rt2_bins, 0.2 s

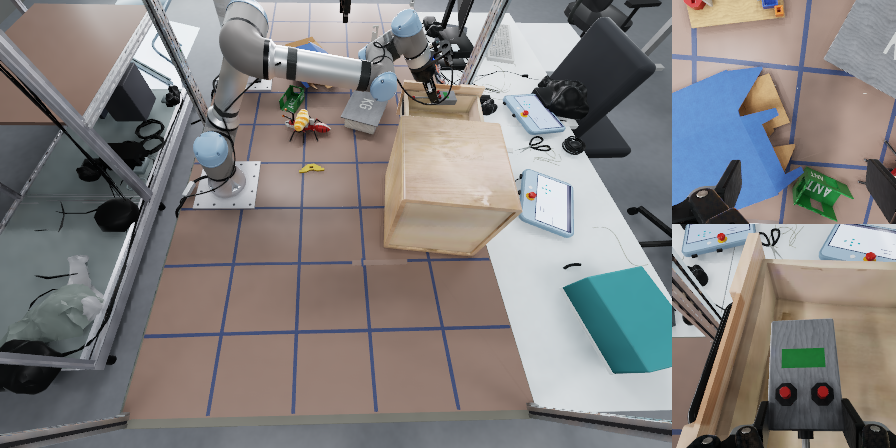R 813 -219 320, 55 9 -83, 5 -100 -8, 55. L 500 265 347, -3 -4 -100, 11 -99 3, 89. Camera 421 -1124 993, 3 49 -87, 100 -3 2

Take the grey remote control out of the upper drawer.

0 129 129 134 124 121 128 212 128 128 128 128 128 128 0
